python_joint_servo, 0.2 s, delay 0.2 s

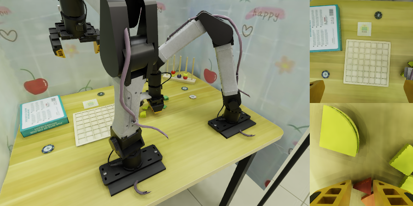R joints 49 111 70 -50 0 -35, 224 23 13, 0 0 -100, 99 -12 0, 25. L joints 14 77 99 -84 5 12, 274 281 312, 47 2 -88, 2 -100 -2, 94. Camera -331 327 474, 73 -40 -56, -48 -88 0
right.servo_j([0.847, 1.936, 1.221, -0.864, 0.008, -0.603])
right.gripper.move(0.025)
left.servo_j([0.242, 1.348, 1.721, -1.468, 0.095, 0.205])
left.gripper.move(0.094)

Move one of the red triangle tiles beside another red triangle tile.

right.servo_j([0.844, 1.867, 1.242, -0.873, 0.007, -0.602])
right.gripper.move(0.015)
